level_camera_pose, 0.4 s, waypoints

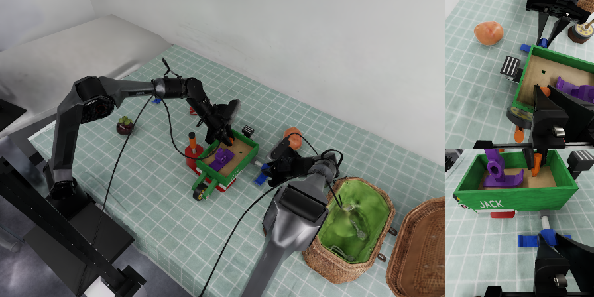R 140 778 529, -56 71 43, 62 0 79, 25. L 18 727 607, 54 82 -20, -36 1 -93, 16. Camera 826, 0 79 62, 100 1 0
R535694382444571543562500579025 L505682402554582480464501407016

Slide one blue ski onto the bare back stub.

R529694387445571544562500578014 L505682402554582480464501407007
